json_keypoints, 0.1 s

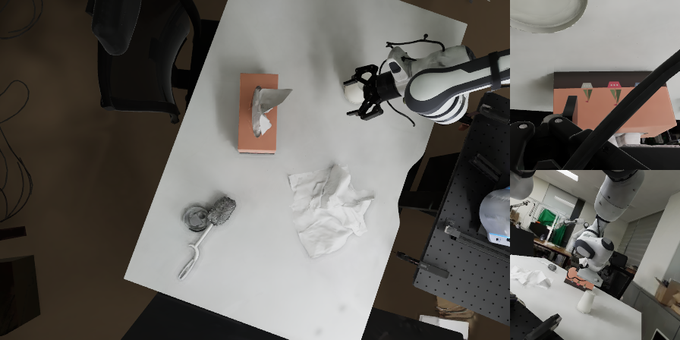R 570 -121 151, 59 37 -72, -46 88 8, 88. Camera 708 237 1269, 2 -5 -100, -91 -41 0
{"arm": {"points": [499.0, -166.0, 236.8, 594.6, -168.9, 146.3, 544.5, -73.2, 155.2]}}

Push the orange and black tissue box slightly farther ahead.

{"arm": {"points": [538.1, -92.0, 242.9, 613.9, -121.6, 139.4, 584.3, -17.5, 144.7]}}
